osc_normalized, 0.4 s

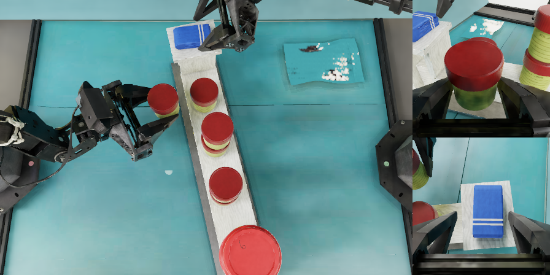R 233 12 191, -10 70 -71, 99 15 1, 64. L 96 85 144, 45 -87 -19, -89 -46 0, 50. Camera -166 1 797, 29 1 -96, 0 -100 -1

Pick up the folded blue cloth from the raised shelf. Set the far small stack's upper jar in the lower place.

[-0.131, -0.254, 0.055, -0.009, 0.006, 0.019, -1.00, 0.001, 0.001, 0.003, 0.000, 0.000, 0.000, -0.08]
